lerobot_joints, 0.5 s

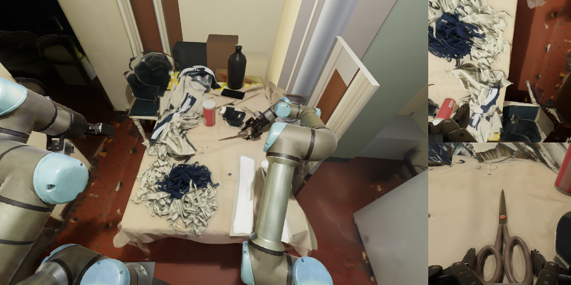R joints 73 -30 52 -83 -51 48, 770 -217 12, -18 72 -67, 97 25 0, 72. L joints 72 -127 111 -104 -82 -14, 377 357 444, 50 -1 -87, 2 100 0, 88. Camera -47 -15 907, 64 -1 -77, -1 -100 0
{"right_j1.pos": 72.9, "right_j2.pos": -29.7, "right_j3.pos": 52.0, "right_j4.pos": -82.5, "right_j5.pos": -50.9, "right_j6.pos": 48.3, "right_grip.pos": 83, "left_j1.pos": 72.4, "left_j2.pos": -126.7, "left_j3.pos": 111.2, "left_j4.pos": -104.1, "left_j5.pos": -82.3, "left_j6.pos": -14.1, "left_grip.pos": 100}

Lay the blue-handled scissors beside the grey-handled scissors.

{"right_j1.pos": 74.1, "right_j2.pos": -34.2, "right_j3.pos": 53.9, "right_j4.pos": -87.1, "right_j5.pos": -55.1, "right_j6.pos": 55.3, "right_grip.pos": 100, "left_j1.pos": 72.4, "left_j2.pos": -126.7, "left_j3.pos": 111.2, "left_j4.pos": -104.1, "left_j5.pos": -82.3, "left_j6.pos": -14.1, "left_grip.pos": 100}
